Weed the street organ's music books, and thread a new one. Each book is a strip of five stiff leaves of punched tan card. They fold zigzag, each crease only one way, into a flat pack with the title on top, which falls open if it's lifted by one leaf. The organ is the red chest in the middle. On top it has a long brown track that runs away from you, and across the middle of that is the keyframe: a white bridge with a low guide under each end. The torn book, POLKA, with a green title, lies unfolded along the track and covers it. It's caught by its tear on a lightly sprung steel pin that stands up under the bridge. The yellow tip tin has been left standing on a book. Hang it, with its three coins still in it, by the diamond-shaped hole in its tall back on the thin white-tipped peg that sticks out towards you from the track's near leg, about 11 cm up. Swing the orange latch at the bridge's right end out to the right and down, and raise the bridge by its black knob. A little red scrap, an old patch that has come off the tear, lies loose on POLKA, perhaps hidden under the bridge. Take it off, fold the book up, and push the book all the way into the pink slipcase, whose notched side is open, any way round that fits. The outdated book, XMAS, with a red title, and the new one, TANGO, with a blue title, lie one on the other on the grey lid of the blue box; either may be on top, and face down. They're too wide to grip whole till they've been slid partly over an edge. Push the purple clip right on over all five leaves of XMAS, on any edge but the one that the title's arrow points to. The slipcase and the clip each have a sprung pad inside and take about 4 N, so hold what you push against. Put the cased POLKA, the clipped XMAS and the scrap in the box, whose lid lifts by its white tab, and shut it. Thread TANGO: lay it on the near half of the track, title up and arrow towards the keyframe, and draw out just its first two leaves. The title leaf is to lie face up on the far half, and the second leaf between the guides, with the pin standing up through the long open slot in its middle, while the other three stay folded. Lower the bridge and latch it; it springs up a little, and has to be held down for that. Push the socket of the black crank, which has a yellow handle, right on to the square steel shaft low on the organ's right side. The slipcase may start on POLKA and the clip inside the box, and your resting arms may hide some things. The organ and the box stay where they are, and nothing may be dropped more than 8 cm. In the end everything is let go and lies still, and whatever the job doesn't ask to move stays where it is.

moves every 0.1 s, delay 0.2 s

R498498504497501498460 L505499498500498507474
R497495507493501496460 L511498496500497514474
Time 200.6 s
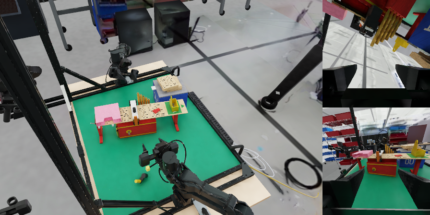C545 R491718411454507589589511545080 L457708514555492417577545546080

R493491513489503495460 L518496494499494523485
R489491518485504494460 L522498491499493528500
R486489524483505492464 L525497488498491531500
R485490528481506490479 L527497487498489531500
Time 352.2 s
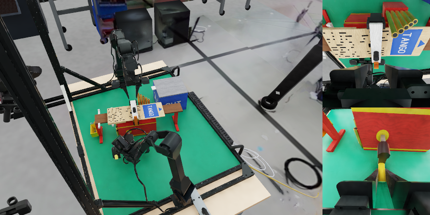C545 R462758433488567573598497518015 L464702467509589454598499518035

R499500503
R499499504
R499499505
R499500504
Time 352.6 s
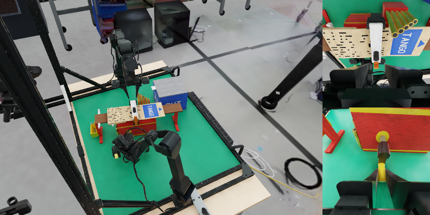C545 R462758434488567573598497518015 L464702467509589454598499518035

R498500504
R498499504
R499500504
R499500505
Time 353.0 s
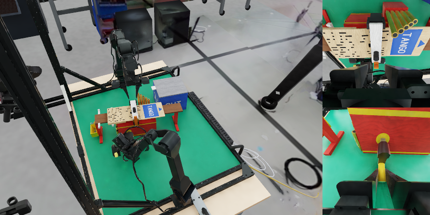C545 R461758436488567573598497518015 L464702467509589454598499518035

R498500505
R499499504
R499500503
R499500504
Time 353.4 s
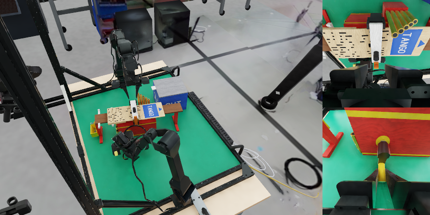C545 R461758438488567573598497518015 L464702467509589454598499518035

R499500504
R499500504
R498500504
R499500504
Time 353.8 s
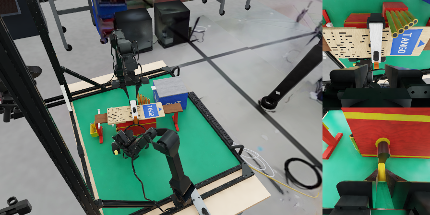C545 R461758440488567573598497518015 L464702467509589454598499518035

R499500504
R499500504
R500500500
R500500500
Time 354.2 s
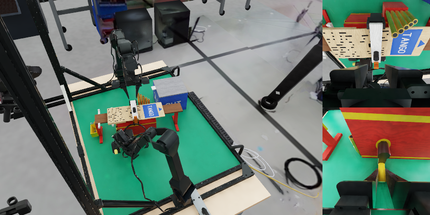C545 R461759441489568573598497518015 L464702467509589454598499518035

hold
hold
hold
R500500501500500500526
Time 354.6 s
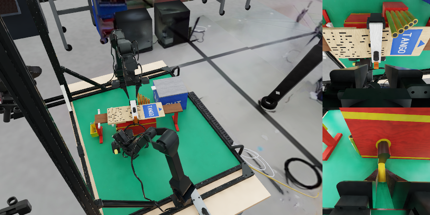C545 R461759441488567573598497519015 L464702467509589454598499518035

R500500500500500500526
R500499500500500500521
R500500500
hold
hold
